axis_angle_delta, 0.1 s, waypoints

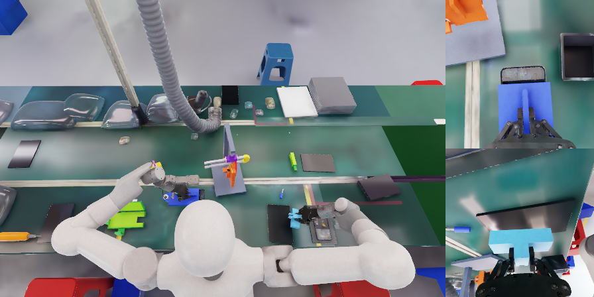R 240 -416 102, 13 51 -85, -97 26 1, 20. L 349 116 150, 1 -49 -87, -100 0 -1, 8. Camera -97 -16 1244, 55 -3 -84, -4 -100 2

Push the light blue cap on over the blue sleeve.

right position: -1.9 9.6 3.7; rotation: 0.38 -0.23 -0.89 5.6; gripper: 0.0
left position: 0.0 0.0 0.0; rotation: 0.40 0.76 0.51 0.4; gripper: 0.0
